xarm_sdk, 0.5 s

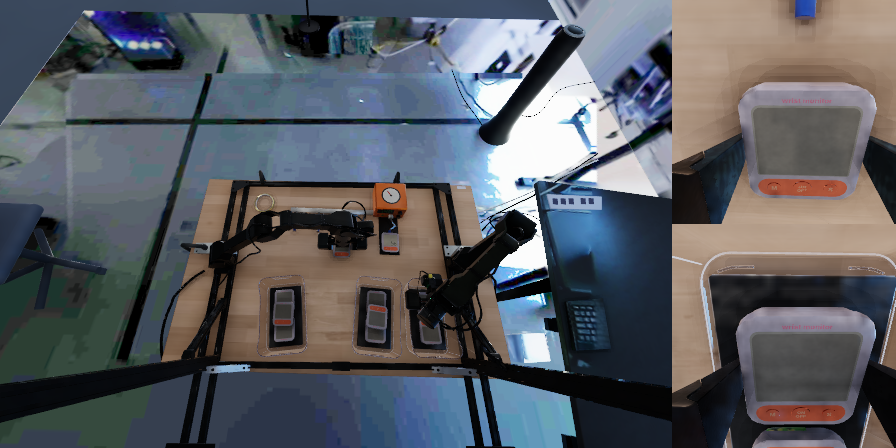R -157 -312 48, 1 -1 -100, -2 -100 1, 70. L 61 -3 23, 1 1 -100, -1 -100 -1, 70. Camera -275 24 1013, 41 0 -91, 1 -100 1
right.set_servo_cartesian([-156.8, -311.7, 47.7, 179.4, -0.4, -1.1])
right.set_gripper_position(744)
left.set_servo_cartesian([61.0, -2.8, 23.1, -179.5, -0.4, -0.4])
left.set_gripper_position(744)

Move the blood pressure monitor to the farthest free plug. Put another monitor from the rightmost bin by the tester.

right.set_servo_cartesian([-157.8, -311.4, 94.1, 179.4, -0.5, -1.1])
right.set_gripper_position(596)
left.set_servo_cartesian([63.9, 15.9, 42.6, -179.2, -0.4, -0.4])
left.set_gripper_position(598)
